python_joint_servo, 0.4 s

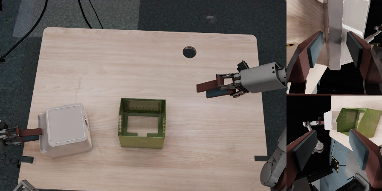R joints 143 -88 -74 -88 64 131 31, 465 -162 318, 1 83 -56, 10 -56 -82, 48. L joints -104 -97 38 -92 -66 129 0, 406 330 67, 22 -96 -18, 4 -17 98, 37. Camera 64 -17 1205, 39 2 -92, 4 -100 0
right.servo_j([2.494, -1.534, -1.287, -1.532, 1.114, 2.278, 0.543])
right.gripper.move(0.048)
left.servo_j([-1.820, -1.687, 0.670, -1.614, -1.160, 2.258, 0.003])
left.gripper.move(0.037)

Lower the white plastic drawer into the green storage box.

right.servo_j([2.487, -1.538, -1.288, -1.534, 1.112, 2.271, 0.541])
right.gripper.move(0.050)
left.servo_j([-1.818, -1.691, 0.670, -1.620, -1.160, 2.255, 0.002])
left.gripper.move(0.000)
